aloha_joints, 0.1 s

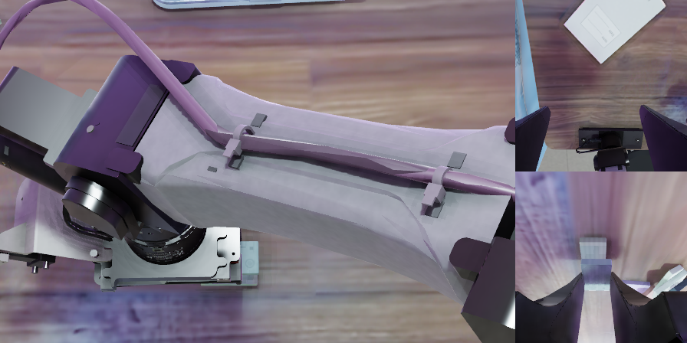R joints 63 117 86 -59 1 -28, 171 -9 37, 0 -2 -100, 100 2 0, 24. L joints 12 86 110 -88 5 9, 274 359 306, 45 1 -89, 3 -100 0, 87. Camera 0 -28 708, 34 -1 -94, 1 -100 1
[0.214, 1.502, 1.924, -1.528, 0.084, 0.155, 1.00, 1.105, 2.043, 1.497, -1.038, 0.014, -0.485, 0.28]

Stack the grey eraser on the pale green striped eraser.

[0.214, 1.502, 1.924, -1.528, 0.084, 0.155, 1.00, 1.109, 2.045, 1.491, -1.021, 0.010, -0.464, 0.17]
